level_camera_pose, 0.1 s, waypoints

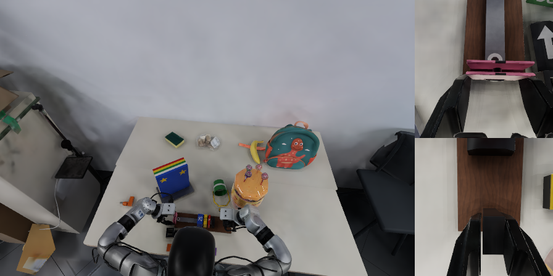R 123 999 323, -42 91 4, 9 0 100, 14. L -132 1003 347, 65 76 -6, -8 -1 -100, 45. Camera 1030, 2 77 64, 100 -3 0
R531750331458591504509500600014 L467751337565576494492499400045

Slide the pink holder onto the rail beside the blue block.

R531750331458590503510501599000 L476750336564576494491500400040
